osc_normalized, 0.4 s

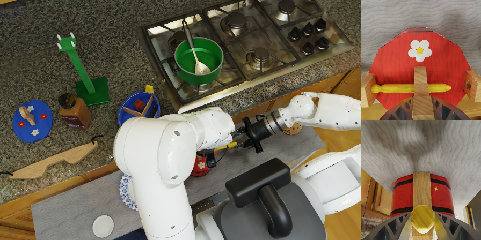R 279 -164 -16, 13 78 -62, -98 17 0, 18. L 301 -26 14, 15 -1 -99, 16 99 2, 14. Camera 1 194 977, 42 -20 -89, -43 -90 0

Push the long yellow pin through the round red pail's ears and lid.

[0.034, 0.196, -0.003, 0.000, 0.000, 0.000, 0.97, 0.004, 0.002, 0.000, 0.000, 0.000, 0.000, 1.00]
